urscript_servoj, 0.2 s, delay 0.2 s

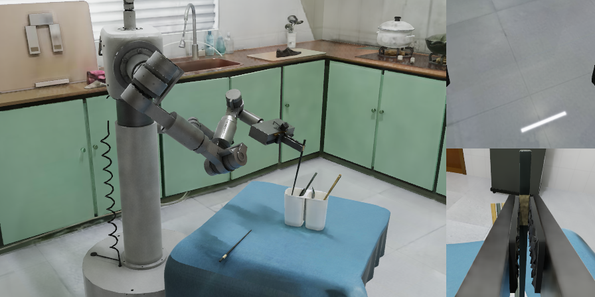R joints 139 -97 -135 -82 -57 119 59, 531 -341 303, 48 -85 -24, -86 -50 7, 5. L joints -81 -89 104 -96 19 41 -21, 565 427 -18, 75 2 -66, -1 -100 -4, 94. Torso joints 87. Base. Camera -250 -1911 930, 28 90 -34, 95 -30 0
servoj([2.4265, -1.6926, -2.3517, -1.4352, -0.9953, 2.0726, 1.0342]) # right
rq_move(242) # right
servoj([-1.4197, -1.5522, 1.8124, -1.6764, 0.3250, 0.7163, -0.3649]) # left
rq_move(1) # left
set_torso([0.087])
set_base([0.000, 0.000, 0.0000])

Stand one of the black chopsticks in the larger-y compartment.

servoj([2.4143, -1.6821, -2.3850, -1.4007, -0.9590, 2.0697, 1.1021]) # right
rq_move(255) # right
set_base([0.000, 0.000, -0.0001])
